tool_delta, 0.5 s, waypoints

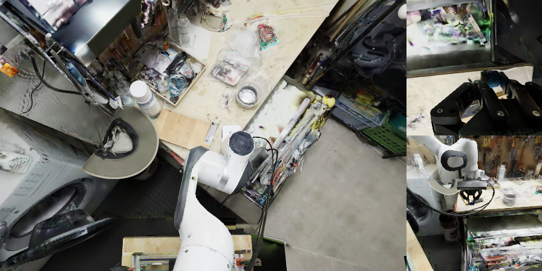R 95 942 130, -2 100 3, -69 1 -73, 28. Camera 1013, 0 97 23, 100 0 0

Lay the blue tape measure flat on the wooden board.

R362521500499504510472
